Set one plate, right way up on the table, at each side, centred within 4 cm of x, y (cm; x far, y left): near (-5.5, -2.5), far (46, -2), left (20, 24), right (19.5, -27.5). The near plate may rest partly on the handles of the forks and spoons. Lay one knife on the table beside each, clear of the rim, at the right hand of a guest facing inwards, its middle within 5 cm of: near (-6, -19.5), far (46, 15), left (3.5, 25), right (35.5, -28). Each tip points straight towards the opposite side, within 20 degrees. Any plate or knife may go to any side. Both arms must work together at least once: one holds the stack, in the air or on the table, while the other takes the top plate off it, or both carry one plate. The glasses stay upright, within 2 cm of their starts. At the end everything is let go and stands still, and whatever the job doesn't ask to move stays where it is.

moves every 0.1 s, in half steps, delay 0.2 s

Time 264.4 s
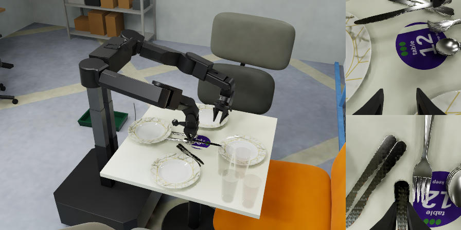C534 R528788618498600499513502599011e488686584 L563779647465571439413500550036e528708707

R536496494499446496490
R538496487495446498490e501510502
R544488493496446495490e499516496
R547488502505452496490
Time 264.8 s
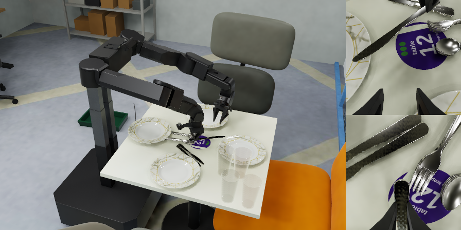C534 R533788618497600498471501596011e489686586 L563779647465571439413500550036e528708707

R538496495501450497490
R545494495499448496490e503524509
R544496493497448497490e503532509
R539500501503460497490
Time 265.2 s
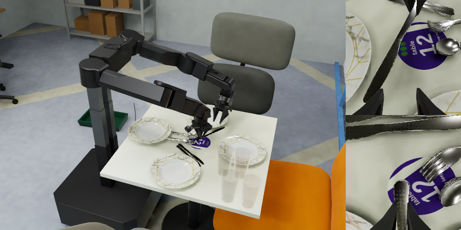C534 R541786618499600498434501575011e490689588 L563779647465571439413500550036e528708707

R539494497501462496490
R532490499499470496490
R529492492496482495490e499524503
R515496488497492499490e496522489
